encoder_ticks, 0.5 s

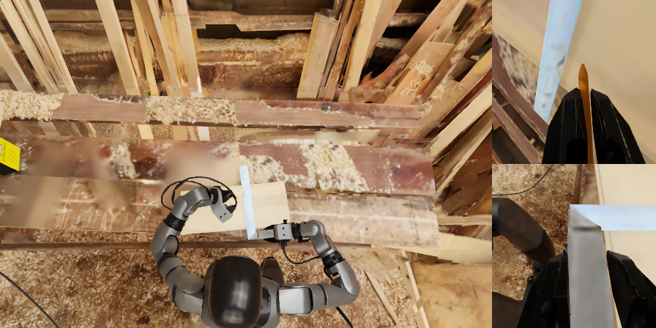R joints -14 -59 21 -16 28 1 65, 188 -80 41, -6 86 -51, 99 11 7, 28. L joints -54 46 -30 4 22 -29 -71, 320 51 59, 24 -54 -81, -40 71 -58, 7. Camera 75 -4 1100, 33 0 -94, 2 -100 1
1889,1381,2282,1869,2362,2060,2788,28,1433,2576,1709,2098,2304,1720,1245,7

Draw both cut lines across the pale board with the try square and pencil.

1902,1373,2258,1929,2370,1999,2826,0,1352,2519,1688,2230,2340,1666,1289,0
